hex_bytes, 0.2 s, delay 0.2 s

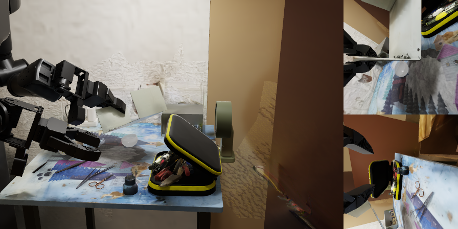R -182 380 849, 89 42 19, -21 -1 98, 75. L -169 378 1176, 65 58 49, -76 46 46, 3. Camera 515, 0 32 95, 100 0 0

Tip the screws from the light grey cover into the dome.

80080080080080080033D7FC8028027F88007F9FFF
